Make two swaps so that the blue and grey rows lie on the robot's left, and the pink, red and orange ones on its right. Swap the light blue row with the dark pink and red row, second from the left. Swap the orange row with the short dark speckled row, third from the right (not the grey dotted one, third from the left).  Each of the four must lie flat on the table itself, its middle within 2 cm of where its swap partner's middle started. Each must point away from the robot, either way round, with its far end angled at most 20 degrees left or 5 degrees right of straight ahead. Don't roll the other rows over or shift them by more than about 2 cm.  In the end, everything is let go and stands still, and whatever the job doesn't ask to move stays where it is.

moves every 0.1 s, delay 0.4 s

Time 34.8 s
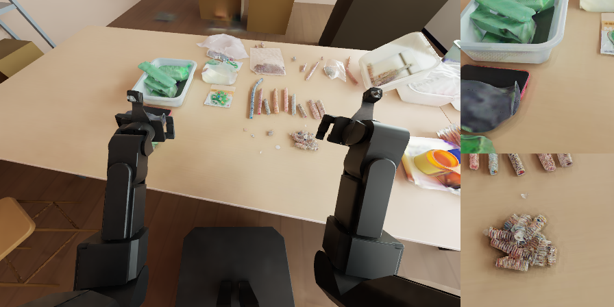C560 R580593324521571567595500470099e573609230 L438593337491541591599512505099e430607224

B521496510
B521496510
B520496511
B520497511
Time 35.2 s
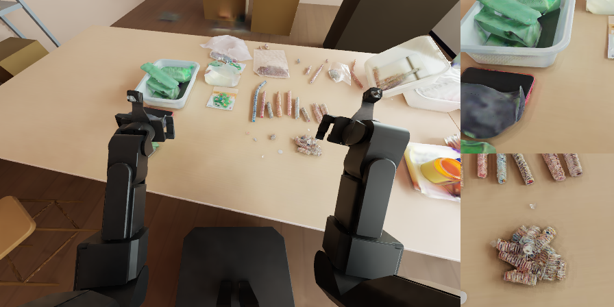C560 R583593327521571568596500471099e577609233 L441593338490541591599512506099e434607225

B520497510
B520497510
B521496510
B521496510
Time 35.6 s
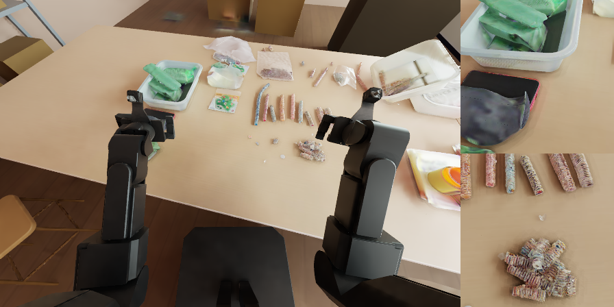C559 R583592325522571567595500470099e575608231 L441592338491541591599512504099e432606225

B521496510
B521496510
B520496510
B520496511
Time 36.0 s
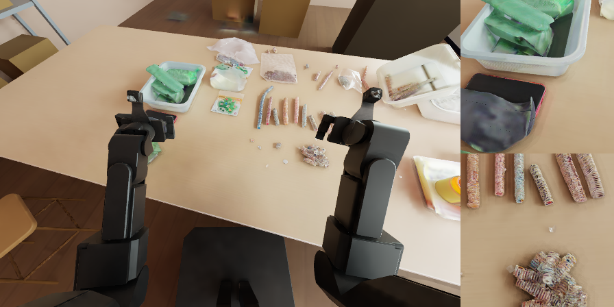C560 R583591326522571567595500470099e575607231 L440591339491541591599512504099e432605226

B520496510
B520496510
B521496510
B521496510
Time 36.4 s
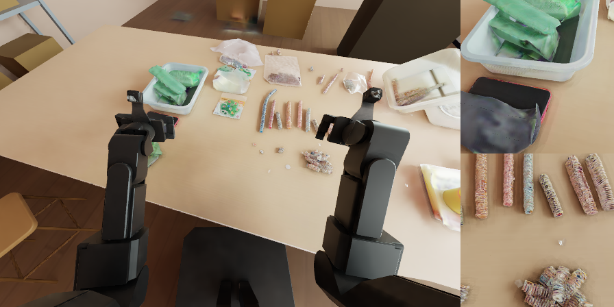C560 R581592324522571567595500470099e573608230 L438592338491541591599512504099e429606225

B521496511
B521496510
B520496510
B520496510
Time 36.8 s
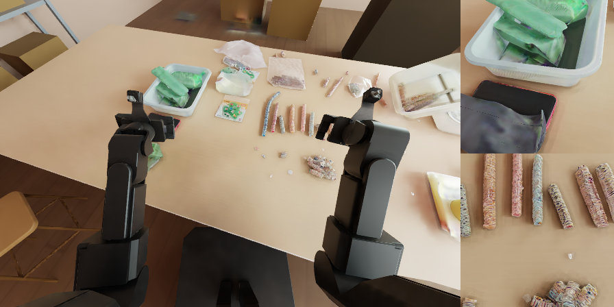C560 R583593326521571568596500471099e576608232 L441593338490541591599512505099e433607225

B520496511
B520496511
B521496510
B521496510
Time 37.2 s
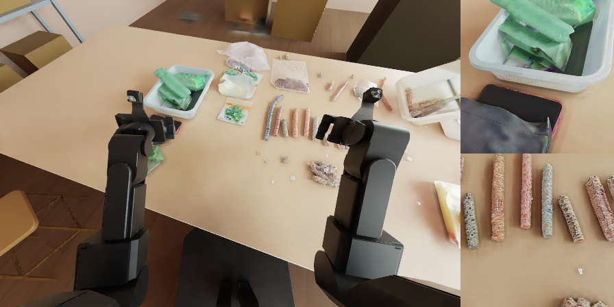C560 R581592325521571568595500470099e573608231 L438592338491541591599512505099e430606225

B516497507
B511498504
B506499502
hold
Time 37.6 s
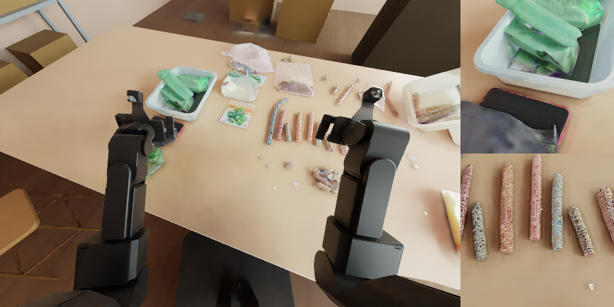C560 R581594327521571568596500470099e573610232 L438594339490541591599512505099e430608226

hold
hold
hold
R509511501
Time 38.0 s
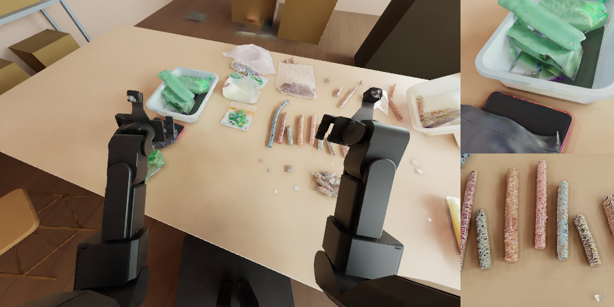C560 R581594325522571567595500470099e574610230 L439594338491541591599512504099e430608225

R518522503
R526532502496500501488
R532532504495499500488
R528523505497499499494
R528525504496499499490
R527527505496498501490
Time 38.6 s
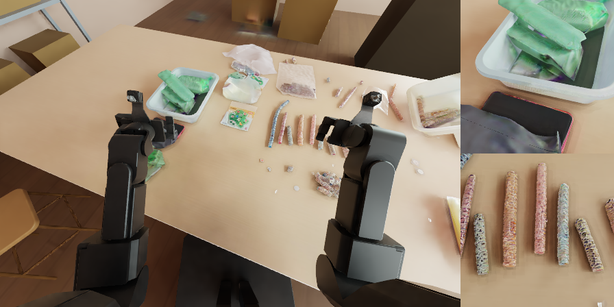C560 R584598326520570569595502470096e575610228 L439594338491541591599512504099e430608225

R530526503495499500495
R530524505495498500487
R529524509494496501487
R529520509494498500494
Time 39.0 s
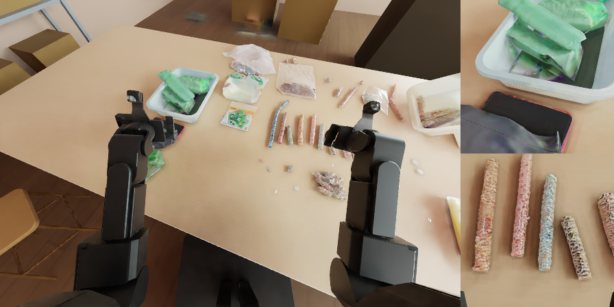C560 R593608328518572567596501473079e582608225 L439594338491541591599512504099e430608225

R528520510494496500483
R522521510493492502483
R524520506492495500492
R519515504491494501485
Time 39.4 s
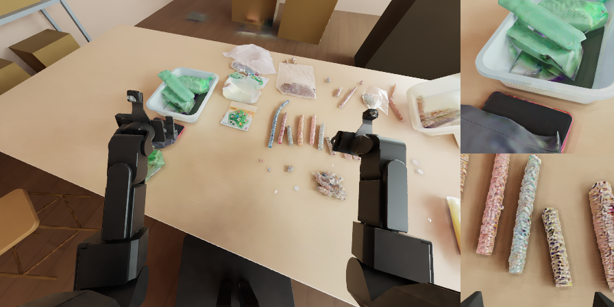C560 R603618330514577563597500477063e590605225 L439594338491541591599512504099e430608225

R510513504489489503485
R508511505493494500492
R505508506
R496509505
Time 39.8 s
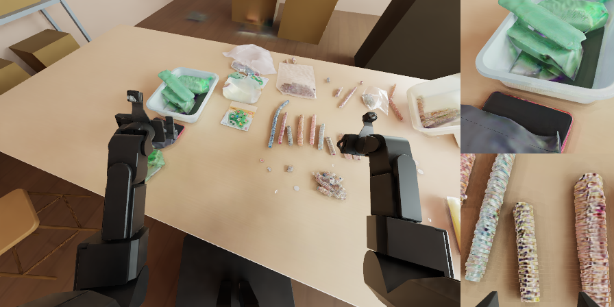C560 R610626333507583556599500486042e598601228 L439594338491541591599512504099e430608225

R494508505
R493506506
R493505507
R493505507
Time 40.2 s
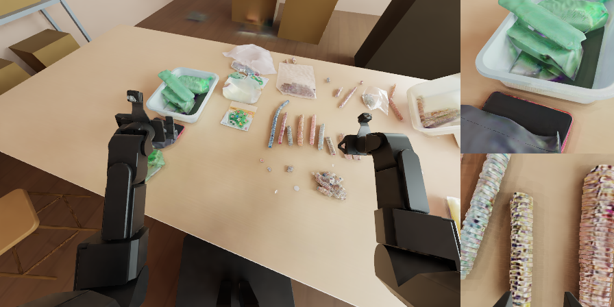C560 R612631334503587550600500494029e603598232 L439594338491541591599512504099e430608225

R493506506
R494504505
R495501504
R497499504
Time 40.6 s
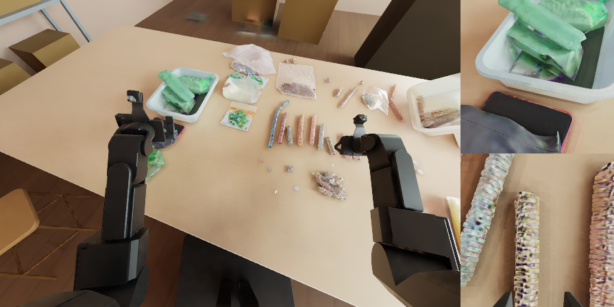C560 R610633335503587549600500494029e602599232 L439594338491541591599512504099e430608225

R497499504
R497499504
R497499504
R498499503
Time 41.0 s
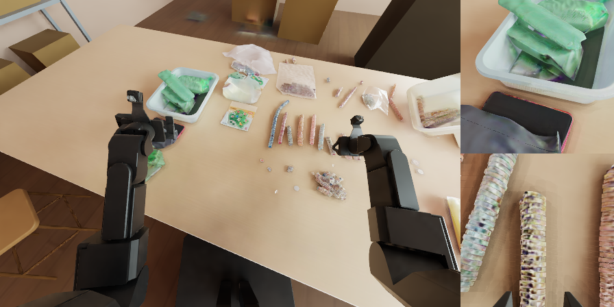C560 R609635335503587549600500494029e601599233 L439594338491541591599512504099e430608225

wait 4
R498506502
R497513504
R496515503
R498513501
R500509501
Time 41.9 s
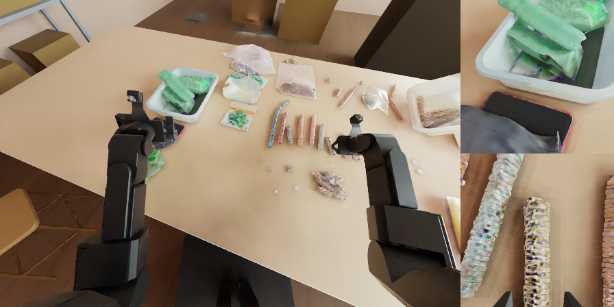C560 R609634336503587550600500494029e601599234 L439594338491541591599512504099e430608225

R501507500
R500505500
R500504500
R499503501
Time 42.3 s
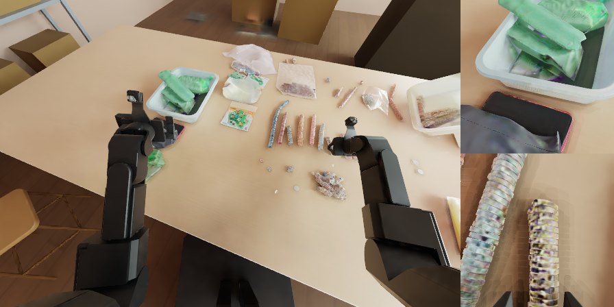C560 R608639337502587550600501494029e600600235 L439594338491541591599512504099e430608225

R499502501
R499502500500500500480
R500502499500500500480
R503493499500500501491
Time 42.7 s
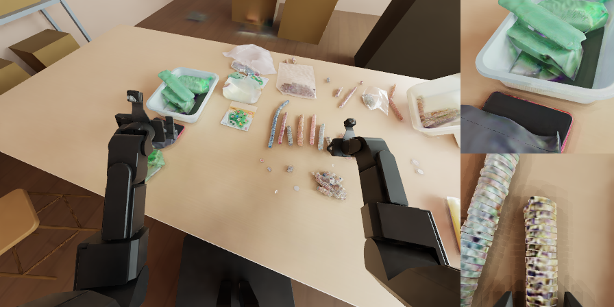C560 R608641338503587550600501494029e600600235 L439594338491541591599512504099e430608225

R506483498499500501493
R507475499500500500493
R508468502503500499493
R509465503503500499490
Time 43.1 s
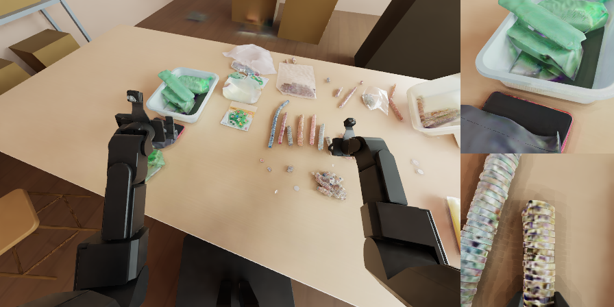C560 R608641338503587550600500494017e599600236 L439594338491541591599512504099e430608225

R510465503503500499490
R494474506503501499490
R479484509502502498490
R465491510502501499490
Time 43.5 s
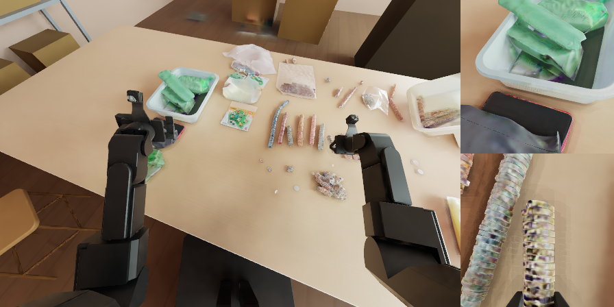C560 R607635337501588548600502495017e600600236 L439594338491541591599512504099e430608225

R455494512502500502490
R460494511501501501490
R464491512502502500490
R476492508e492502508
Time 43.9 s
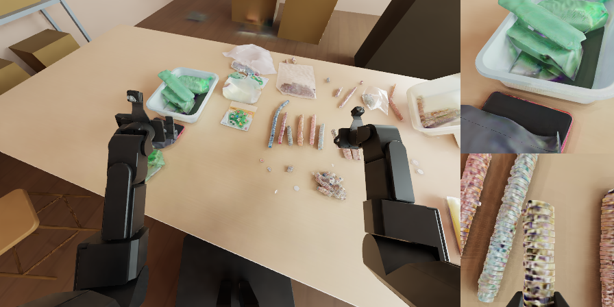C560 R604628339505587549600499491017e598600238 L439594338491541591599512504099e430608225

R475495507501501501490e492501508
R474496508500502500490
R465494512501502500490
R472496508
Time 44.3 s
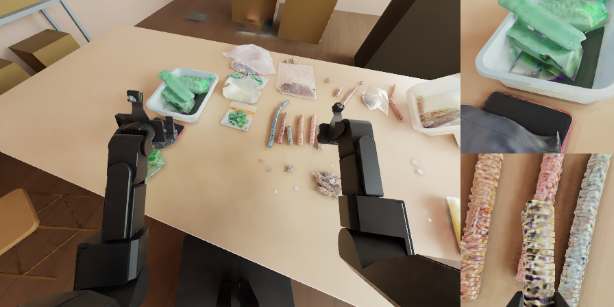C560 R589627343505587549599500488017e588604243 L439594338491541591599512504099e430608225

R474499506501500501490
R475500507500503499490
R462500510500503501490
R457501512
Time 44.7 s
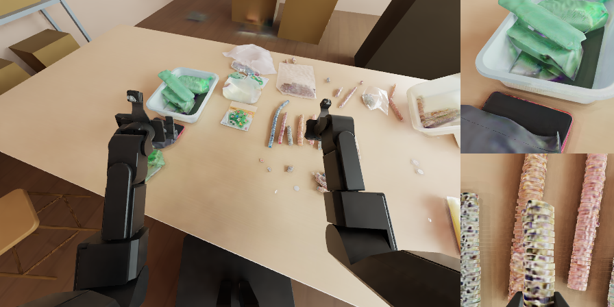C560 R578626346507587549599500485017e582605247 L439594338491541591599512504099e430608225

R462502510499502501490
R466501510499503500490
R475501506
R476502506500501501490
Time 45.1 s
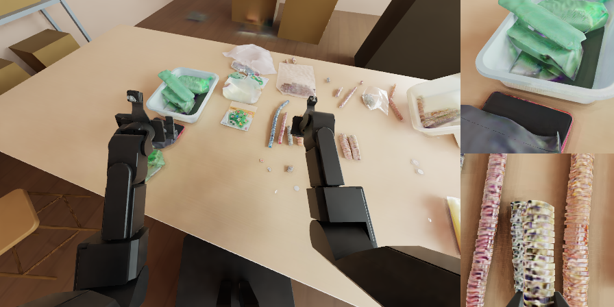C560 R567626350510586549598500481017e573606251 L439594338491541591599512504099e430608225

R476504507500504500490e488496512
R463503510e483494516
R473501507
R481503504499501500490
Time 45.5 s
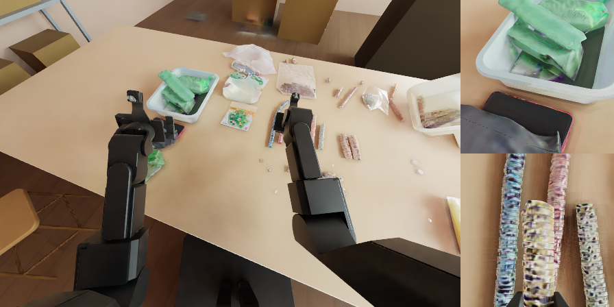C560 R554626353511587549597500478017e563606256 L439594338491541591599512504099e430608225

R484506504
R477505505499501501490e495495512
R483503504e502495511
R493507505
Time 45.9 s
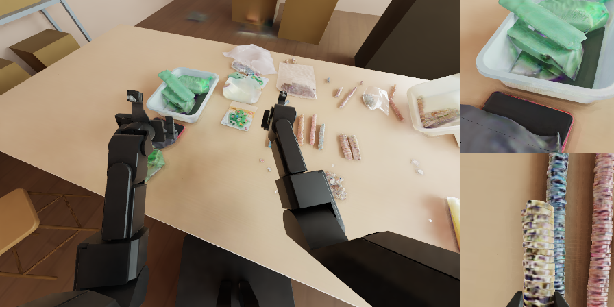C560 R544627356512587549597501475017e558604260 L439594338491541591599512504099e430608225

R502511504
R502512501
R501510501e510497506
R501507502e512496507
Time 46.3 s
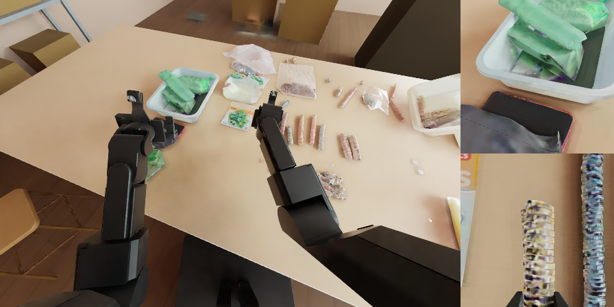C560 R536627358513586549596501474017e555602264 L439594338491541591599512504099e430608225

R505505504
R509507504
R508509502
R507507501
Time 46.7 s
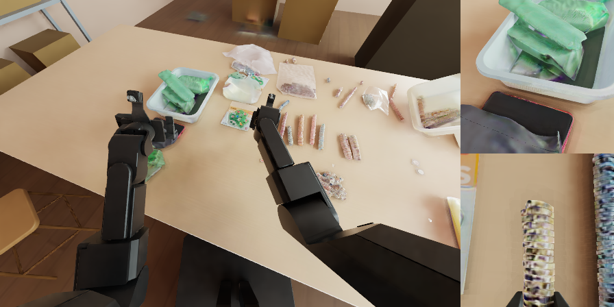C560 R534631359512587548596502473017e555602265 L439594338491541591599512504099e430608225

R506504500e510498504
R506502500e510498503
R509500502
R510501501
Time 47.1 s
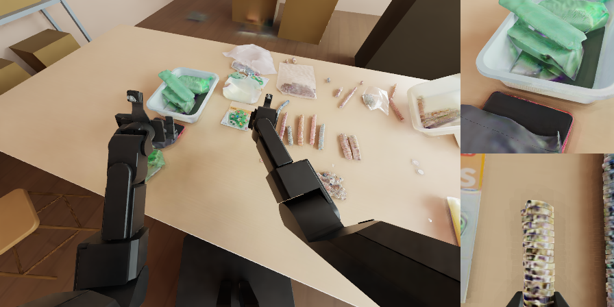C560 R533633360513587548597500474017e556601267 L439594338491541591599512504099e430608225

R510502501
R508502500
R504501500
hold
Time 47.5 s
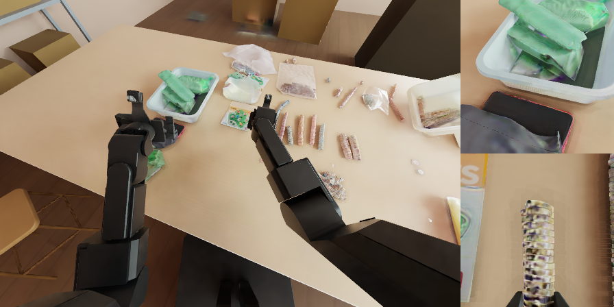C560 R533633360512587548596501474017e557600268 L439594338491541591599512504099e430608225

hold
hold
R499505502
R499511505
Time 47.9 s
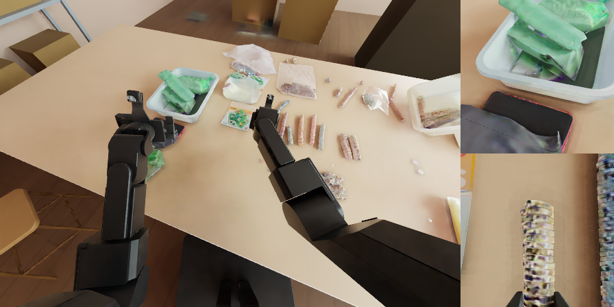C560 R535633360513587548596500473017e558600268 L439594338491541591599512504099e430608225

R499514503
R497513501
R495510500e503497505
R495507500e504496506
R499502502
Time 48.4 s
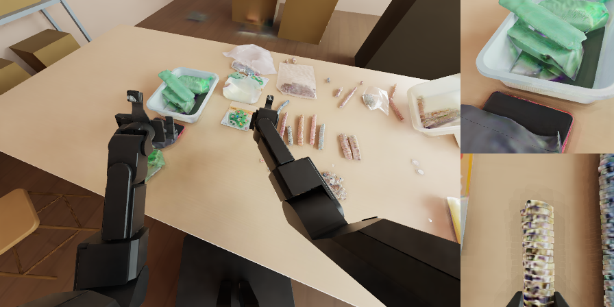C560 R536636362514586548596500473017e558600269 L439594338491541591599512504099e430608225

R502504501
R501504500500501500524
R500503500500500500524
R503493501500500500518e509497505
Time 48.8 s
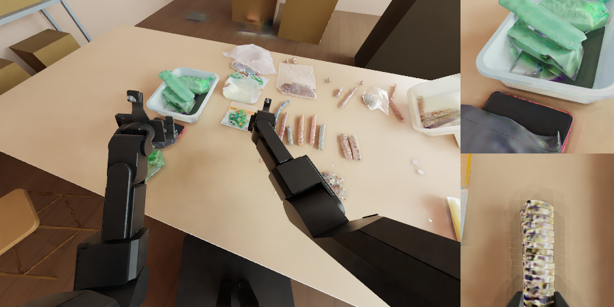C560 R534639362512587548596501473017e558599270 L439594338491541591599512504099e430608225

R507486501e514496506
R508475504
R501471503
R496470502
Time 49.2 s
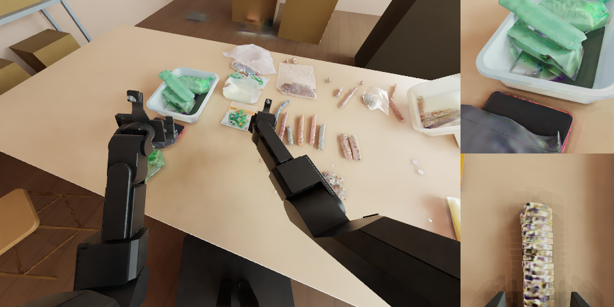C560 R535640362512587547596501472038e559599270 L439594338491541591599512504099e430608225

R498471502
R515481500
R530492496
R530500493
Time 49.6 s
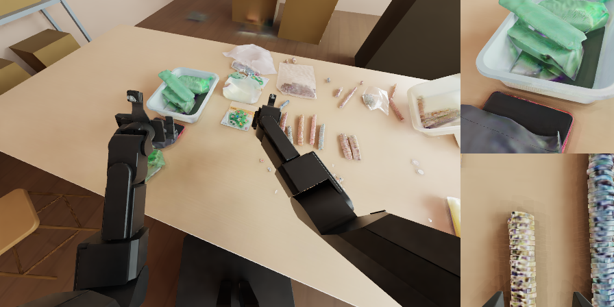C560 R537633362513588546596501472039e564598272 L439594338491541591599512504099e430608225

R530504491
R528502492
R536498495
R539499495e530497490
